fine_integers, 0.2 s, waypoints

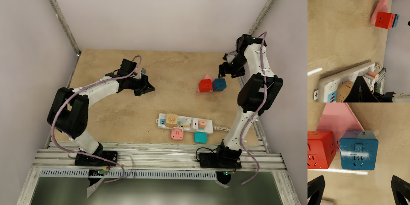R 422 -372 154, 12 3 -99, 10 -100 -2, 75. L 328 34 155, 20 -79 -58, 7 -58 81, 0. Camera -157 41 838, 51 -1 -86, 1 -100 2
42233,-37188,15439,-31093,-1506,-1849,7499,32790,3433,15453,21914,1898,1827,0

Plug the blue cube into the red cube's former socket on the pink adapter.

42310,-37183,15922,-31134,-1486,-2146,7554,32786,3452,15441,21922,1893,1837,0
